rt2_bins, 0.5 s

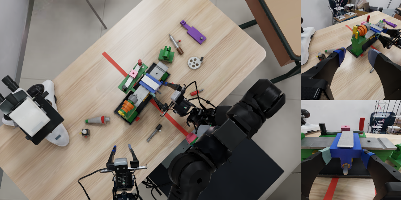R 307 -29 98, 99 16 -1, 16 -99 -1, 56. L 216 238 218, 75 -61 -26, -63 -78 0, 44. Camera 67 239 1402, 17 -16 -97, -69 -72 0

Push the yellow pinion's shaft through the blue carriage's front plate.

0 127 138 128 129 129 130 140 128 128 128 128 128 128 143
